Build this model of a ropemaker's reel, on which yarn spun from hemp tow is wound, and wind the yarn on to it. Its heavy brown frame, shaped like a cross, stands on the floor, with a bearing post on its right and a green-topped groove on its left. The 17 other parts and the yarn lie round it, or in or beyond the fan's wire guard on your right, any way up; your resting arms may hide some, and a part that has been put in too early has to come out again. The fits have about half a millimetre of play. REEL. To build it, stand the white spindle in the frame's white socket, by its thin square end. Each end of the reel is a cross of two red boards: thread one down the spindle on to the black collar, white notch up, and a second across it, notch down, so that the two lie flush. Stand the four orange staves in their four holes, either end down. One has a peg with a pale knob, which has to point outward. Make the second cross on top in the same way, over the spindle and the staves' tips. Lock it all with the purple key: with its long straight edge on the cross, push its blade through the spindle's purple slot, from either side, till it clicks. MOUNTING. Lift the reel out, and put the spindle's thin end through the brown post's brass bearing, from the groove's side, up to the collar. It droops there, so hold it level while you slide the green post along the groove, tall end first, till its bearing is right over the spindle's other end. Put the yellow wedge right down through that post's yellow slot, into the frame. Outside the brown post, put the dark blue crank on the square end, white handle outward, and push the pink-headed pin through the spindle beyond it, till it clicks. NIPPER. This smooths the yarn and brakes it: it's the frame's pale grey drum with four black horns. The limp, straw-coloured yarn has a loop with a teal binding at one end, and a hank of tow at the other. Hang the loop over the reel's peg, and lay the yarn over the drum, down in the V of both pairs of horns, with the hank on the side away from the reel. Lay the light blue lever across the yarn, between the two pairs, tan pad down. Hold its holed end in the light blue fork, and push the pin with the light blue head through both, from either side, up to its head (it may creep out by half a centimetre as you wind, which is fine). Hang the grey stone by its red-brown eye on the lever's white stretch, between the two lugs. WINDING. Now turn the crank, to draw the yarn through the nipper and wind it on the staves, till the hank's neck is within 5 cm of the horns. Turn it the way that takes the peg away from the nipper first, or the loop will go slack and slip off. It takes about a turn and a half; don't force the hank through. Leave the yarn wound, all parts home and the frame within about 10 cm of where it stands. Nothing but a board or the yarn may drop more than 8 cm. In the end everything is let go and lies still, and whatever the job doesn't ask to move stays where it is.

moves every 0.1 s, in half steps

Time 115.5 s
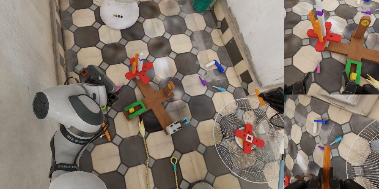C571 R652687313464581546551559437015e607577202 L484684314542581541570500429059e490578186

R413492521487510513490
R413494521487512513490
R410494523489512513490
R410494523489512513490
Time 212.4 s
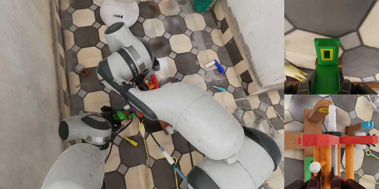C571 R519697315535589471546457422018e560602241 L491732293550582529449500586045e480586207

R502494500
R502494500
R500494500
hold
hold
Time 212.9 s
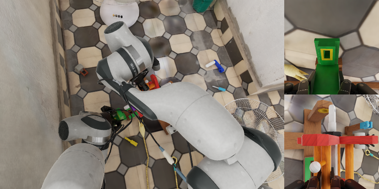C571 R519697315535589471545457422018e560602241 L491732293550582529449500586045e480586207

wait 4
R500514500498500500490
R500526500496500500490
R500540500
R498542504498500500490
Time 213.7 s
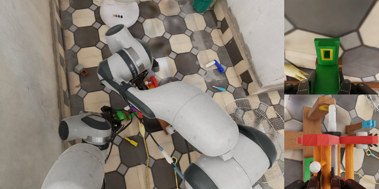C571 R520702315535588469545455423018e559604243 L491732293550582529449500586045e480586207

R498540502
R500540500
R500534502
R500524500
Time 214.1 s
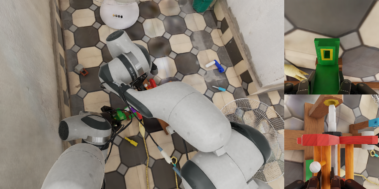C571 R520709315536588469545454423018e558606244 L491732293550582529449500586045e480586207

R500512500
R500506500
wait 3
R502500504
R506500505498502500490
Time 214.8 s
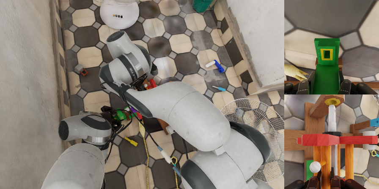C571 R520710315535588469545455423018e558607244 L491732293550582529449500586045e480586207

R506500504
hold
R502502504
R508500505
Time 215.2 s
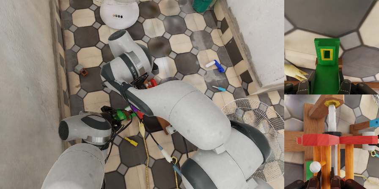C571 R521710316535588468545454423018e558607245 L491732293550582529449500586045e480586207

R511500509
R513500509
R511500507
R511502507
